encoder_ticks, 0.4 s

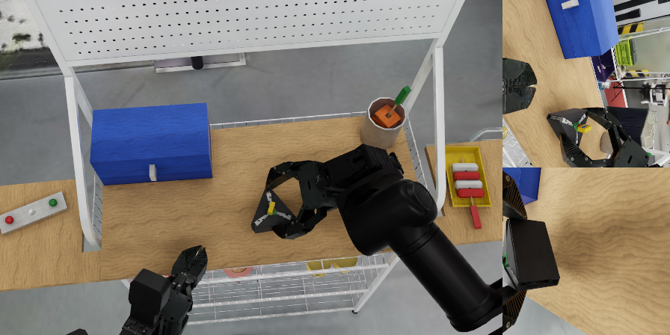R joints -35 -21 35 -93 -164 -35 -79, 507 -10 156, 5 65 -76, -99 -4 -10, 73. L joints 3 67 -27 -142 66 26 31, 423 121 199, 77 -43 -47, -49 -87 0, 0. Camera 146 60 1100, 43 -5 -90, -11 -99 0
1649,1811,2448,991,184,1655,1151,73,2081,2806,1741,432,2796,2347,2396,0

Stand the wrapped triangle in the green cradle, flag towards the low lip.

1648,1705,2473,865,266,1699,1158,63,2081,2806,1741,432,2796,2347,2396,0
